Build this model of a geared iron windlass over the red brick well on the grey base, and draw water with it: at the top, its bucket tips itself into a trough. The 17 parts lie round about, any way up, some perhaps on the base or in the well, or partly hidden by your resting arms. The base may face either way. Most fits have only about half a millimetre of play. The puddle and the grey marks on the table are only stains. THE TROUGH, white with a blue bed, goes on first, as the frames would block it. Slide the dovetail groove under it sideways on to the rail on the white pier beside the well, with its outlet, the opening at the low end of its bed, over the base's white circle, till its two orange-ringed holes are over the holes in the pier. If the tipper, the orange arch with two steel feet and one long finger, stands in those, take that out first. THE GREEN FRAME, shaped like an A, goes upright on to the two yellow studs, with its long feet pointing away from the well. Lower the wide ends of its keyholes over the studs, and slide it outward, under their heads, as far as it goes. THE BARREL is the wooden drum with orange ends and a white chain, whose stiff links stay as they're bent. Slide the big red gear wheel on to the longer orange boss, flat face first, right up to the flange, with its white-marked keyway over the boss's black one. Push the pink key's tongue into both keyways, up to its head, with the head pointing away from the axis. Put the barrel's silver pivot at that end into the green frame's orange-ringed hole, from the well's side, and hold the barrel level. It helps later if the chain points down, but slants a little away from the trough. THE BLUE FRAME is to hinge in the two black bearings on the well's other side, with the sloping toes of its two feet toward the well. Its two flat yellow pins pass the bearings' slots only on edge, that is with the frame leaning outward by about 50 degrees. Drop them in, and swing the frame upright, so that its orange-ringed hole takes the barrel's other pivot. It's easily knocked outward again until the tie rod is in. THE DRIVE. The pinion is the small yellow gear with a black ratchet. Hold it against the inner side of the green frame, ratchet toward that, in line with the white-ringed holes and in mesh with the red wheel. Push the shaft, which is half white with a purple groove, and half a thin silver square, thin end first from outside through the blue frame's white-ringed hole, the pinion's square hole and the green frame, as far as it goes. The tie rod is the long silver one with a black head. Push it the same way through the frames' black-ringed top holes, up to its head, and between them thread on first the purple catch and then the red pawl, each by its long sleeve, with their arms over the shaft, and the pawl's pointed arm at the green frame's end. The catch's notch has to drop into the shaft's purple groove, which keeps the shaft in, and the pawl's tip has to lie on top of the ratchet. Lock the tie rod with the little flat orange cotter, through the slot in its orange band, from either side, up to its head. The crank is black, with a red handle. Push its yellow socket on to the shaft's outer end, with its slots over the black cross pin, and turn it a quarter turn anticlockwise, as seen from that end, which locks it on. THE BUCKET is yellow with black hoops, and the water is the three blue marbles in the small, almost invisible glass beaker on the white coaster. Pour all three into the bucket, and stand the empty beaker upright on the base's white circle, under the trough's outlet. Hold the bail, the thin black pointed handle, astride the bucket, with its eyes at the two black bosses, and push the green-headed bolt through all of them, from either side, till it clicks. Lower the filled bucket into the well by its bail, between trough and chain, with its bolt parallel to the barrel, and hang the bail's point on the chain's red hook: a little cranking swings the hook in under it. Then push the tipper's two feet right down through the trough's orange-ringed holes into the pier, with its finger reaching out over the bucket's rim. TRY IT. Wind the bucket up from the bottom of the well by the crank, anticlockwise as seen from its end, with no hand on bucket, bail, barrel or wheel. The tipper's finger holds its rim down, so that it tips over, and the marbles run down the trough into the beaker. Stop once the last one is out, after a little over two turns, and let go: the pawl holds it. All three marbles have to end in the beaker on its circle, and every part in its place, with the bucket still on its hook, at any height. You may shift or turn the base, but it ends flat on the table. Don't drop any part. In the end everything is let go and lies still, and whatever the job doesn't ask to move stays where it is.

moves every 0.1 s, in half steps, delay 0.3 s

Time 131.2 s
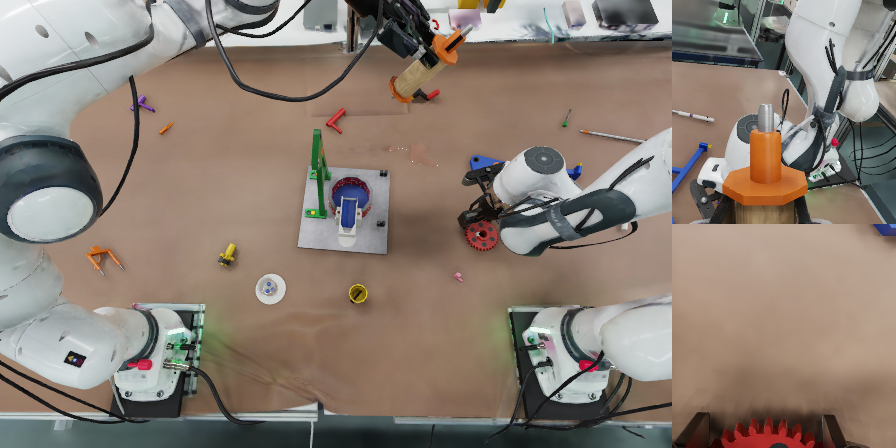C571 R597734328499600499596501528071e628571280 L540606354575548456465472410036e407586297

L525522488498506496490
L523516487
L522512486
L522512488498502499490
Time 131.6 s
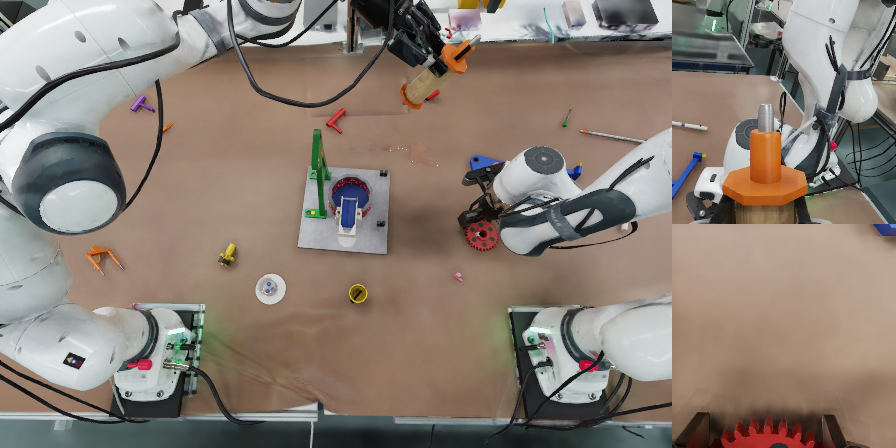C571 R597734328499600499596501528071e628571280 L544611354575545452460474412036e410591300

L524512490499502497490
L524514490
L523512491
L520506492
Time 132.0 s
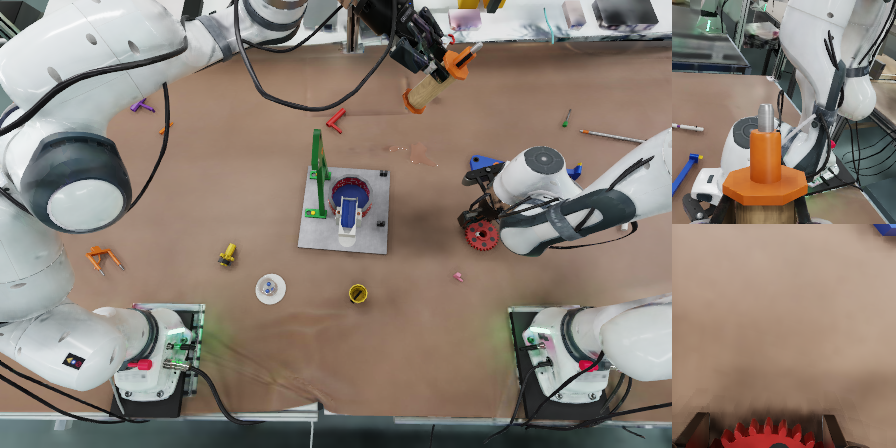C571 R597734328499600499596501528071e628571280 L545614353575545451458474413036e411592301

L517502492
L514500493
L514498493
L514500493
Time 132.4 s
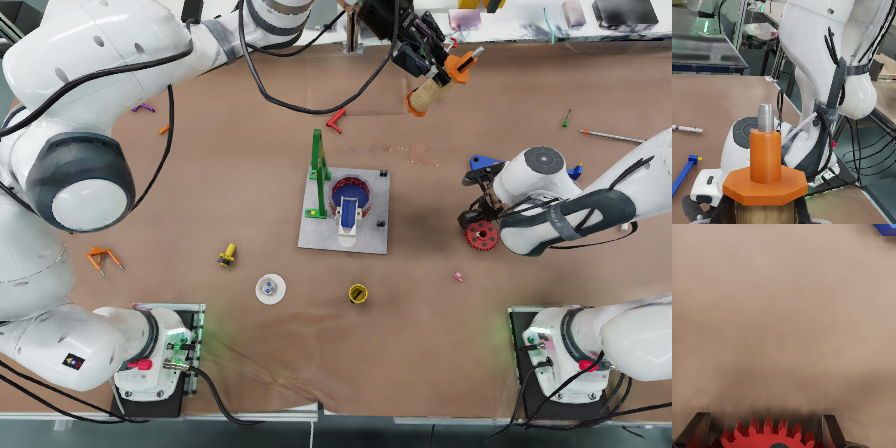C571 R597734328499600499596501528071e628571280 L546615353575544450457475413036e412593301

L514500493
L514500493
L514500493
L514500493
L513500494
L509500497
L506500499
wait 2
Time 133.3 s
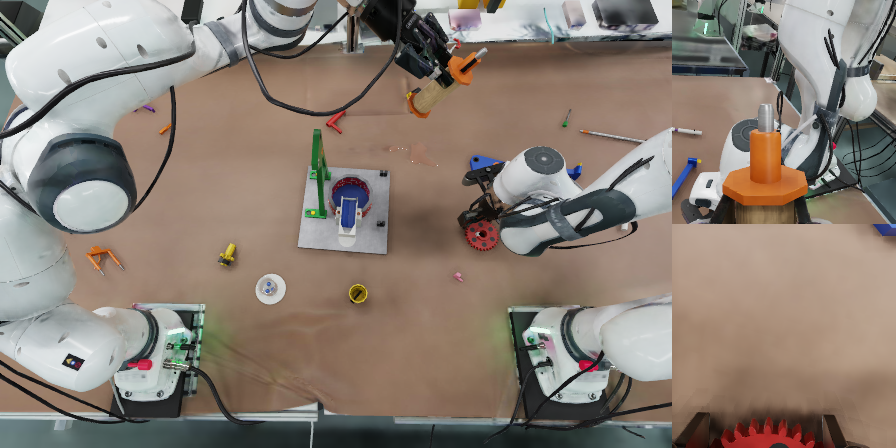C571 R597734328499600499596501528071e628571280 L548615352575544450457475413036e413593301

hold
R501478498
R501458498
R499426502
R499396509502496501490
R496356521505490503490
R492328526508484506490
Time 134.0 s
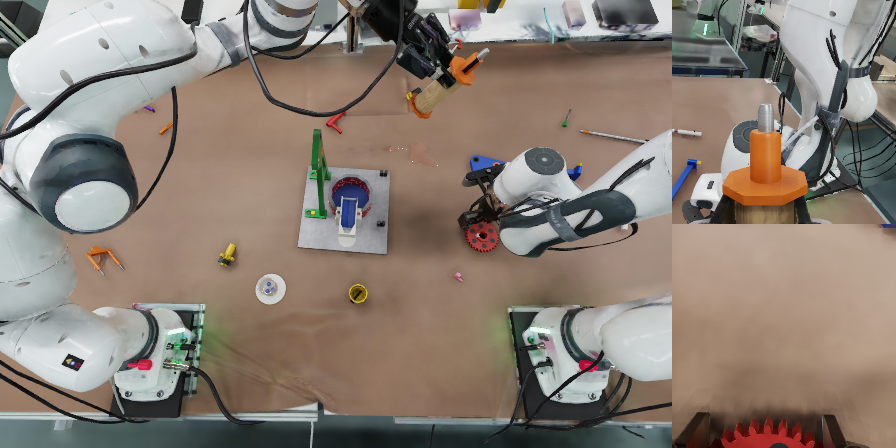C571 R597733327499600498596501527071e628570277 L548615352575543450457475413036e413594301

R491358521508488506490
R481352518509484508490
R476348518508480513490
R469336520507476514490
